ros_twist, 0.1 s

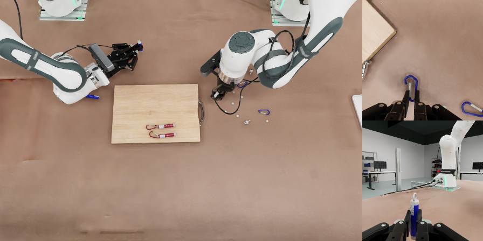R 256 -146 86, -63 77 1, 77 63 -1, 13. L 430 181 20, 0 -2 -100, -71 70 -1, 13. Camera 872 23 1030, -32 0 -95, -1 100 0

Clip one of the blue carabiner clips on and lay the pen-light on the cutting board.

right_twist: {linear: {x: 0.000, y: 0.000, z: 0.000}, angular: {x: 0.00, y: 0.00, z: 0.00}}
right_gripper: {position: 0.000}
left_twist: {linear: {x: -0.059, y: -0.108, z: 0.089}, angular: {x: 0.02, y: 0.01, z: -0.02}}
left_gripper: {position: 0.000}
